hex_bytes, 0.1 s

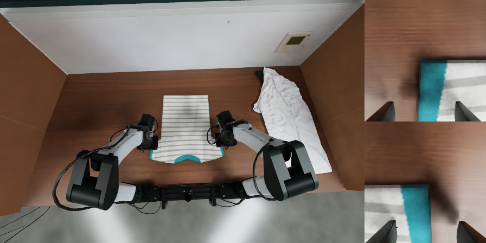R 213 786 180, 1 100 -2, 100 -1 6, 45. L -175 784 163, 0 100 -2, 100 0 4, 46. Camera 804, 0 93 37, 100 1 0

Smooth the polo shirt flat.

800800800800800800921800800800800800800926
